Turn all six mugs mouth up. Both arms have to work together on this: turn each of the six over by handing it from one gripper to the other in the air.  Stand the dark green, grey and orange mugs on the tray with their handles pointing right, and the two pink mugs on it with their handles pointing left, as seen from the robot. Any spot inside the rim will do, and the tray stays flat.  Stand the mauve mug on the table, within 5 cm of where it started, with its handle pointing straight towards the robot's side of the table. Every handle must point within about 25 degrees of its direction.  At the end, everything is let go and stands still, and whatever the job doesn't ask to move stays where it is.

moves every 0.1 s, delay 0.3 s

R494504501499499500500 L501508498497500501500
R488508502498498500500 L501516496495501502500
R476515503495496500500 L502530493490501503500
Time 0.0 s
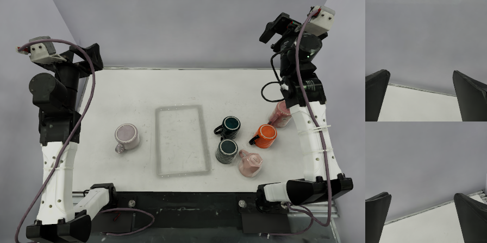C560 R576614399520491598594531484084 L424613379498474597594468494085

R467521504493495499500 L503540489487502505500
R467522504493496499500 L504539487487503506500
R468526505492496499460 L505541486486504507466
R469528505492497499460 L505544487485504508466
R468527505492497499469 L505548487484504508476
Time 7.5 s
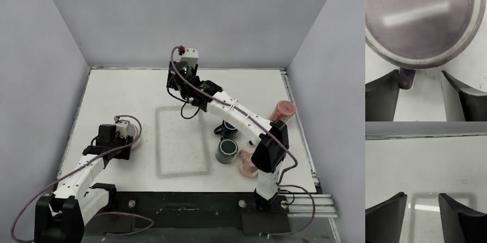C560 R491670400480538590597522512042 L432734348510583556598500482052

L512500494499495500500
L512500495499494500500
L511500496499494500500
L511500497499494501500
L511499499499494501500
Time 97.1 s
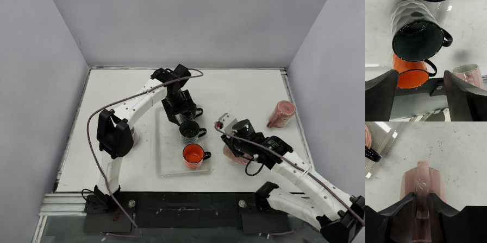C560 R546705343472575560574477563015 L501705371527596507591472532061

R469444524540493516490 L513482496486511475500
R469441521540493517490 L512481495486511474500
R469437518540493518490 L512479495486510473500
R470433515540494519490 L512479495486510473500
R472431513538494520490 L511479495487509474500
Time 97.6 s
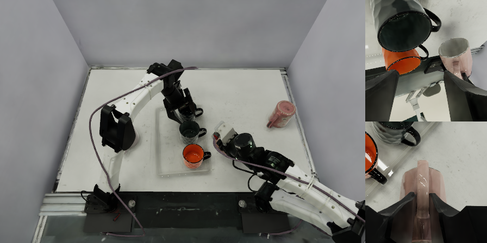C560 R538702344457552574567463565015 L503703372545588489586459530061

R478433511533496519490 L510480496489507476500
R482433509530498519490 L509480495490506478500
R485435507527498519490 L508480497492505480500
R486438505525498518490 L507481499493504481500
R489441504524499518490 L506483500494504482500
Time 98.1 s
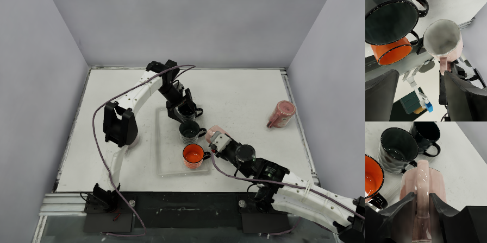C560 R530697346445528579562451561015 L505701371560576473580448530061

R490442503522499517490 L505483500494503483500
R491443501521499517490 L505483501494503483500
R492443501521499517490 L505483501494502483500
R494446501519499517490 L505484502495502485500
R496450501516500516490 L504485502496501487500
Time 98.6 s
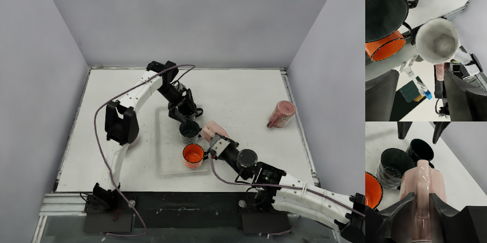C560 R526693346440513579562445556015 L506699370566567467575442531061

R497452502514501515490 L504485502497501488500
R497453501512501514490 L503486502498500489500
R498455502512501514490 L503486502498500489500
R498457502511501513490 L503488503498500490500
R498458502510501513490 L503490502498500492500
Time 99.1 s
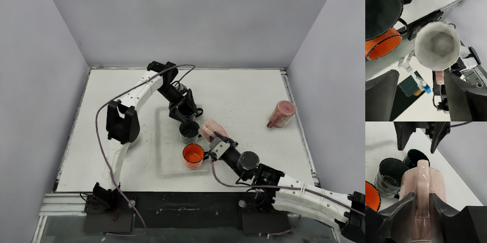C560 R525690346438505579563443553015 L507698369569563463573439531061

R498462501509500512490 L503492501498500494500
R498467501507500511490 L503495499498500497500
R498470500506500510490 L502497498
R498475500505499509490
R499480500503499507490
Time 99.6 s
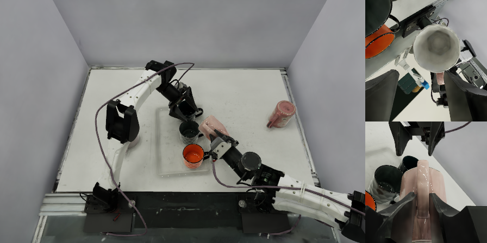C560 R525686346439499579565443550015 L507696370574557463567433532061

R499487500502499505490
R499495500
hold
R500503500
R500504500
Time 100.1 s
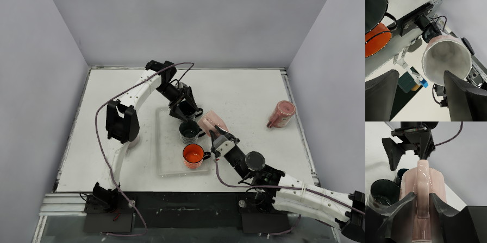C560 R524679346440490579570446547015 L508695370574555462566433533061

R499504499
R499504499
R500504499
R500504499
R500504500
R500504500
R500505500
R500505500
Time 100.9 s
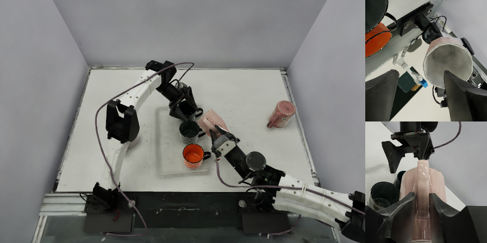C560 R524678346439489579570446547015 L508695370574555462566433533061

R500505500
R500504501
R500503501
R500503500
R500503500
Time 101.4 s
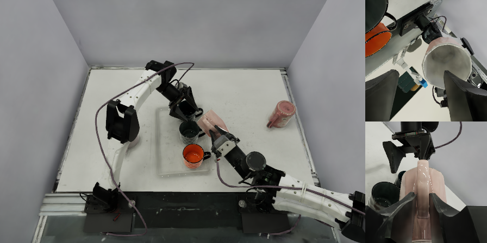C560 R524678346439489578570446547015 L508695370574555462566433533061

R500502500
R501502501
hold
L506502494
L512504488
L518505481
L524498477503500497500
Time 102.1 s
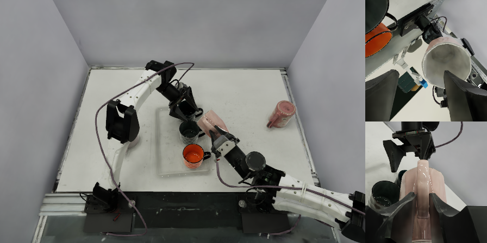C560 R524679346439490578570446547015 L508695370574556462567433533061

L525490479506500495500
L523487483507499494500
L519488490506498494500
L516491493505498495500
L513492497504498496500
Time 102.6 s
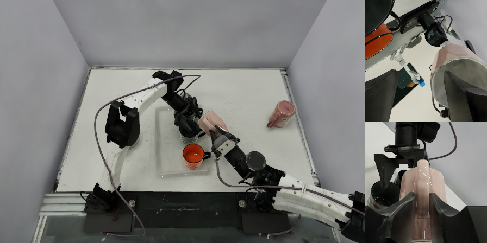C560 R524679346439490579570446547015 L513701361572556458570438536061

L510491498504499496500
L507489498504499496500
L505488498505500496500
L503487499505500496500
L503487499505500496500
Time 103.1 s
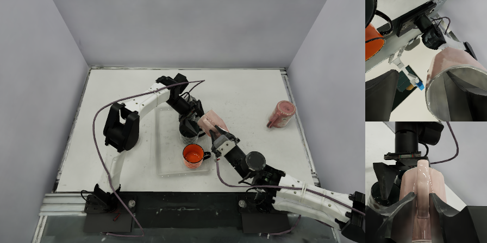C560 R524679346439490579570446547015 L518702358573556460568437537061

L502488499504500496500
L502488498504500497500
L502489499504500497500
L502493499503500498500
L501498500501500499460
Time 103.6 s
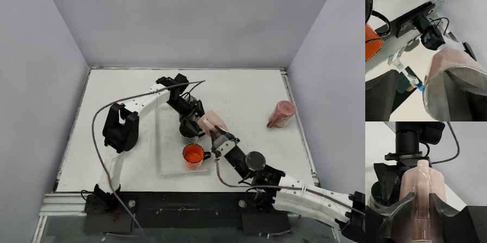C560 R524679346439490579570446547015 L519701358574555461567436537061

L500503500499500500460
L500504500499500500460
L500504500499500500477
L500503500499500500482
L500500501500501499493
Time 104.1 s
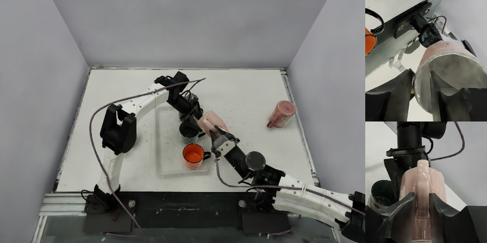C560 R524679346439490579570446547015 L519698358575555463566433534020

L501499501501501499494
L501499501501501499494
R499499499500500500539
R499499499500500500539
R499500499500500500534
R501503500 L501498500
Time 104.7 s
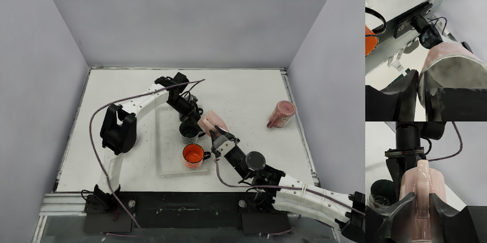C560 R524679346439490579569445547017 L519699357575555463566434536007

R501505501 L502497500
R500505500 L502497500
R500505500 L502496500
R501502494 L499496502
R504499489 L496495504
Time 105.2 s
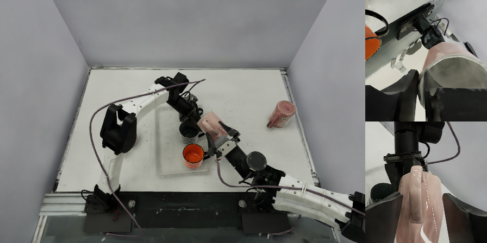C560 R524678346439488578570446547053 L519699358574556464567434533007

R511494486497504500500 L490496509501502499494
R518489488495508501500 L485497511505505498494
R527492501491515504488 L478500513511508498494
R533497514488520505488 L472502513516510498494
R537506524485523506492 L470504510519513499494
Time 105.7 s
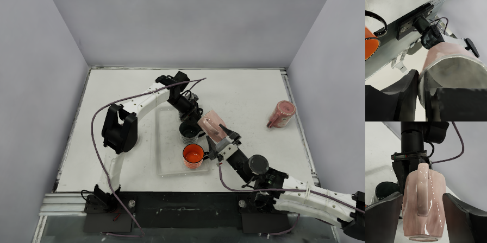C560 R525677342438488578570447548053 L519699359574556463567433531007

R539510527484525506500 L471505508522515500494
R538512527484525508500 L472506506522516500494
R536513525485524508500 L471506504522517501494
R535517525485523508500 L470504504522517501494
R535517524485523508500 L469502504522517501494
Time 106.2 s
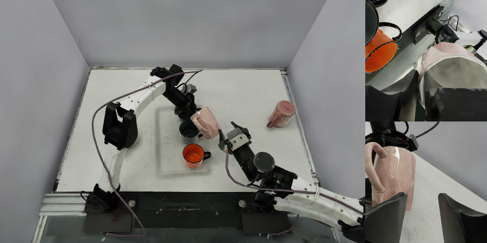C560 R536674347458494591584460536041 L512698364572560466566425507007

R534516523486523510500 L468499504522517501494
R534515522486523510500 L467497504522517502494
R534517521487523510500 L467494504522517502494
R535517520487524510500 L466492503522518502494
R534517519488523510500 L466491503522518502494
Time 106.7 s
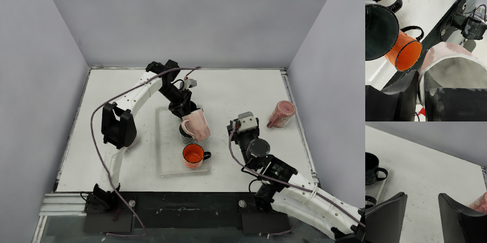C560 R549679357487507599596474514041 L505698367568567470561426472007

R535515518488524511500 L466490503523518502494
R535515517489524510500 L467490504523518502494
R535516516489524510500 L467489504524518502494
R535518515489523510500 L468485505525519501494
R536519515489524510500 L468483505525519501494
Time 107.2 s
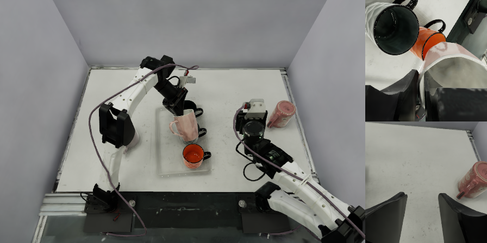C560 R562685365514522596598486489041 L497698370563574474551436442007

R536519514490524510500 L467483506525519502494
R535520514490523510500 L467485507524519502494
R536521512490523509500 L468488509524519503494
R536521512490522509500 L469490511524520503494
R535521512490522510500 L473497514524520504494
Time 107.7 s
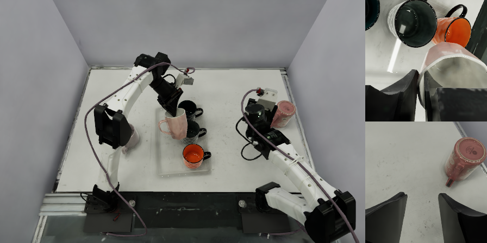C560 R575692373538537585592495461041 L490697374559578480533454417007

R534521511491522510500 L476503516523521504494
R534522511491521510500 L483514520522521505494
R532522509491520510500 L489523523521521505494
R523517504493515507500 L491521519517515505494
R518514502494512506500 L494524518514512505494
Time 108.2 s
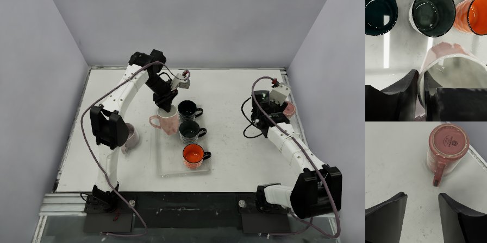C560 R589699379555551566577499436041 L484698379556582486510477403007

R514512500494510505500 L497526515511510505494
R516511501494510504500 L498526514510509505494
R515511500494509503500 L498526513509508505494
R512510498495507503500 L498526511507507506494
R509508497495505502500 L497523508505505506494
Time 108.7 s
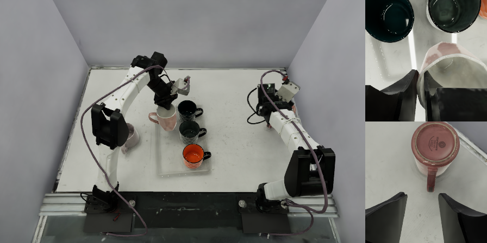C560 R597704383561559553565501424041 L484704386554584491492494400007

R509506497496505502500 L495522506504503506494
R508505498496504501500 L494520504503502506494
R508506497495504501500 L494520504503502506494
R508506497495504501500 L495518504503503506494
R509506497495504501500 L496520504503503506494
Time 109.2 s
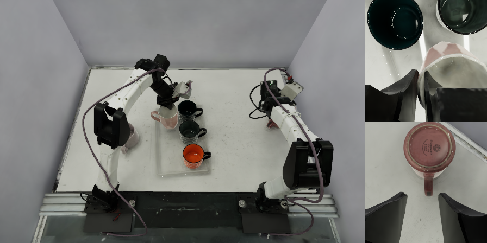C560 R600707384563562547559502419041 L486708389554584493485501401007

R508506497496504501500 L494520503502502506494
R506504496496503501500 L493518502501501506494
R504503496496502500500 L491515501501500506494
R504503496496501500500 L491513500500499506494
R504503496496501500500 L491512500500499506494
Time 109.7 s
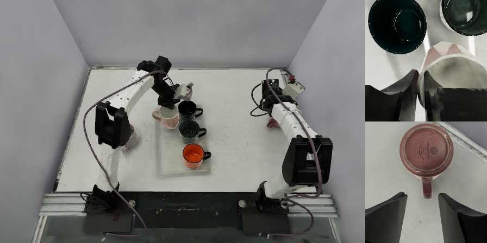C560 R602708385563563544556501417041 L487711390554584493481504402007

R504503496496501500500 L491512499500499506494
R504503496497501500500 L492510499500499506494
R502502497 L494507500500500504494
R501501498 L497502501
hold
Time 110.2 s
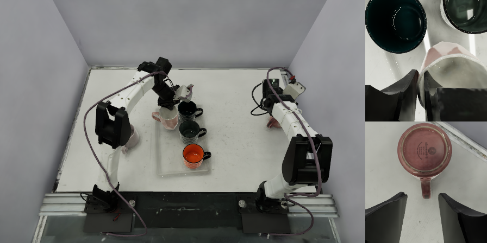C560 R603708384564564543555500417041 L486713391551586494481504402007

hold
hold
hold
R503508502 L500503500
R505517503500499500500 L499506500500499500494
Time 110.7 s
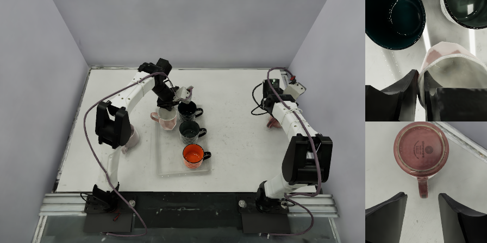C560 R603708384564565541555499416041 L485715391549587494481504402007

R505531504 L499509500
R503543502500497500500 L499511500
R501551501499496499500 L500509501
R500550502501496499500 L500506502501498499494
R504539508503497499500 L500504502
R507530511504497499500 L500502501
R508518512504498499500
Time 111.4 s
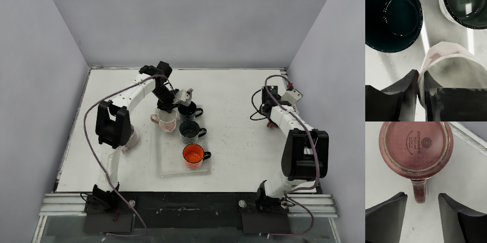C560 R605721383563567539555497417041 L485719390548587493481503402007

R507512509504498499500 L500497501
R503508505503498499500 L500497501
R501507502 L499497500
R500508499 L499497500
R500508497 L499497499
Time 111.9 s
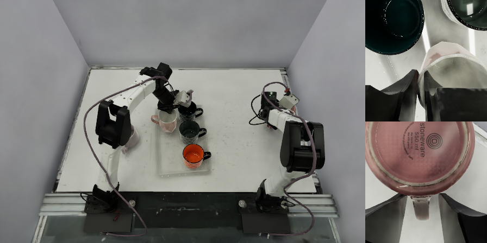C560 R607730386563566541556499417041 L485721391548587494481504402007

R500508496 L500496500
R500508495 L501495500
R500508495 L501495500
R500507496 L500495500
R500503499499499500460 L500495501502500500524
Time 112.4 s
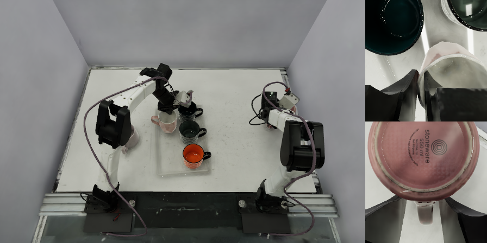C560 R607730388563565543556500417041 L485721390548587493482503402007

R500500501500499500460 L500495500501500500524
R500500500500500500473 L500495500501500500521
R500500500500500500485
R500500500501501500485 L499504500
R500500500501501500485 L499506500
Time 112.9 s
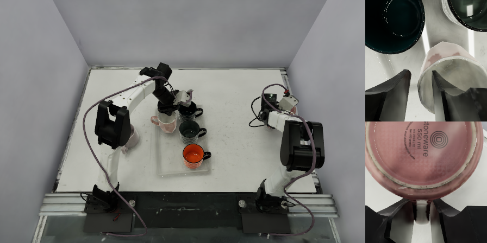C560 R607732386562565543558499418016 L485720391549587495482504402028

L499506500
R500492500 L499497500
R500485500 L500489500
R495472500503500502490 L501474499498499500500
R490459500505500503490 L502464498497498499500
R477452500511500507490 L503468492492494498532
R467446504518500510490 L504479485487492497532
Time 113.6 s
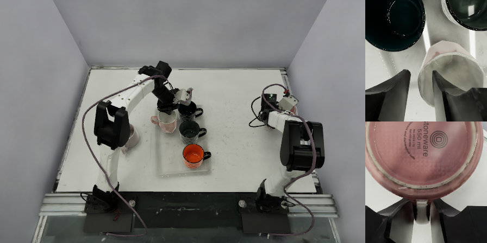C560 R607732386562565543558498419016 L485716391550587496483505402029

R472449511520500508490 L504496483485493498522
R467450513524501510490 L507502482483492496500
R466456510525502511490 L510501484483491494500
R470463507522502510490 L510500487485492494500
R465461507524501511490 L513496488485491492500
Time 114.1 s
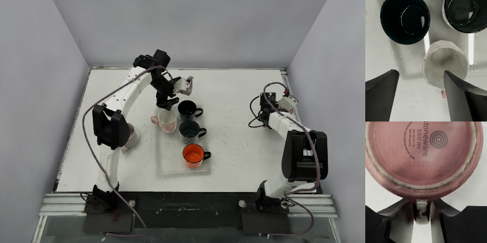C560 R599725383555569547559508420016 L486702390552585498489504401060

R464457509526502513490 L514494488485490491500
R470458510524502511490 L513497490486492492500
R465455512527501514490 L514494490485491492500
R463453513529502515490 L514491490485490491500
R469458513526502513490 L513493492486492492500
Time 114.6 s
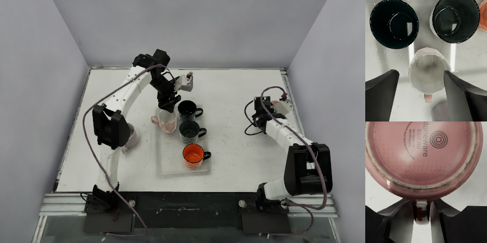C560 R587721381545569557556528422016 L488700386557582493500492400060

R464455514528502515490 L513493491485491492500
R462452516531502518490 L514490491484490491500
R469454515528502515490 L512493493486492492500
R465451514530502517490 L512490493485492492500
R462449515531503520490 L513487493484491491500
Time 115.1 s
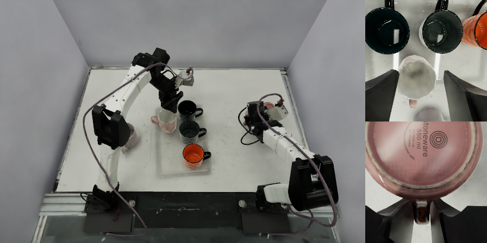C560 R575718379535565567551546428016 L491696383563577490510480403060

R454448513534502523490 L514484493482489490500
R451446511535502525490 L514486492480488490500
R455442511536504526490 L514484493480488490500
R458439511536506528490 L514481495480487489500
R458434509536506530490 L514478497480487489500
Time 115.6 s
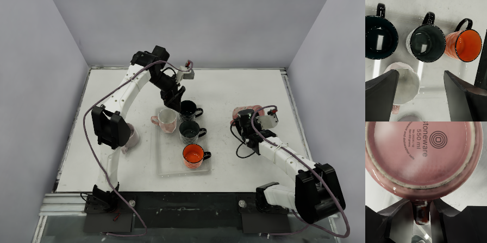C560 R559716377521559578542566438016 L495691380570571488519465408060

R458431508536506531490 L514476498481488489500
R459429504535506533490 L514474500482488488500
R473433507530507527490 L511480502487492490500
R475434504529507528490 L510481502487492490500
R475436500528506530490 L510478502486491490500
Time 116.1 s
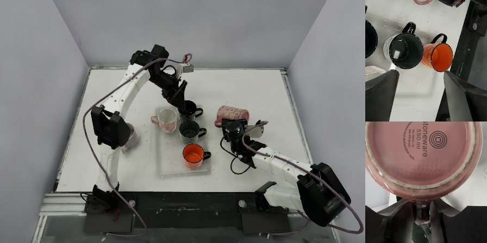C560 R542713373507545589525586455016 L499686377577562484529445422060

R469437493528505532490 L512473502485490489500
R464438486527502535490 L511470502484490489500
R466434484526502537490 L511467501484490488500
R480438491522504532490 L508471501488493490500
R483436489521504533490 L507469502489493490500
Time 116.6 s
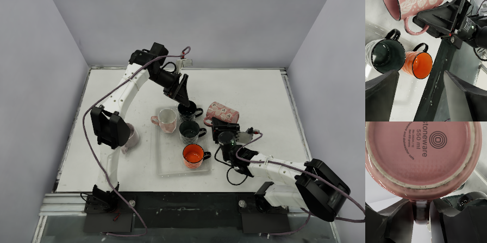C560 R529705370497527596504596473016 L502681376582555484534430437060

R485438487519504532490 L506469501489494490500
R486444485517503530490 L505469501491495490500
R485447483515501528490 L504469502493495490500
R491450486513502527490 L503470502495496491500
R494453487512502525490 L502471501496497491500
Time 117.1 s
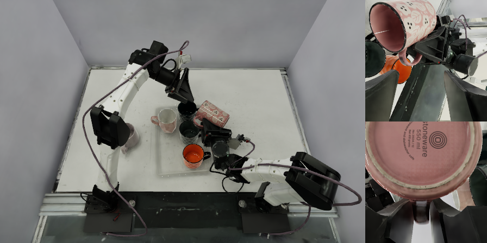C560 R518696364490510599481598488016 L505675376586548483536418455060

R494457488510501523490 L501474501497498492500
R495460490509500521490 L501477501497498492500
R496463491508500519490 L500478501499499493500
R496465492507499518490 L500479501500499493500
R495467491507499517490 L499480500500500493500
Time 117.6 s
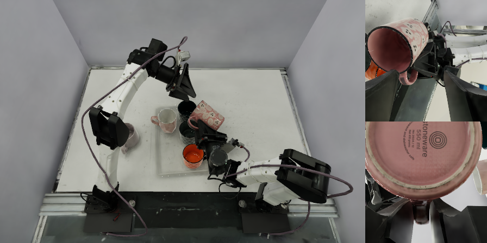C560 R513690359489500599466594496016 L507671376589543484536413465060

R494468490507498516490 L499480501500500493500
R493469490507498516490 L499480501500500493500
R494470492506498514490 L499481501502500494500
R496471494505498513490 L499482501503500494500
R497472495505498511490 L498483501504501494500
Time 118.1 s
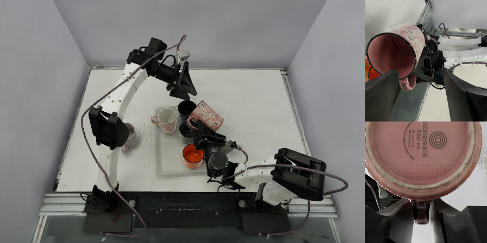C560 R512687357489496599458591499016 L507669376590541484535411471060

R497472496505498511490 L498483501504501494500
R496472495505498511490 L498484500504501494500
R496473495505498510490 L498484500504501494500
R496475496504498509490 L498485500504501495500
R497478498504499507490 L499489500503501496500
